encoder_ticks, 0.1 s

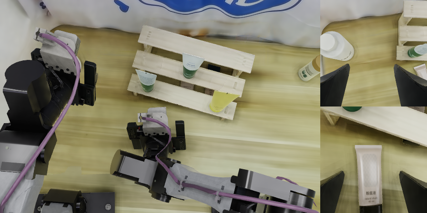R joints 72 95 39 -11 57 56, 209 4 24, 86 -6 -50, -1 -99 11, 86. L joints -6 57 54 -31 9 6, 301 175 223, 80 -25 -54, -29 -96 1, 70. Camera 80 6 905, 20 -1 -98, -3 -100 0
2866,3133,2492,1927,2697,2688,86,1982,2693,2665,1695,2155,2113,70

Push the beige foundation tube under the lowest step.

2941,3128,2513,1817,2733,2860,87,1982,2693,2665,1695,2155,2113,70
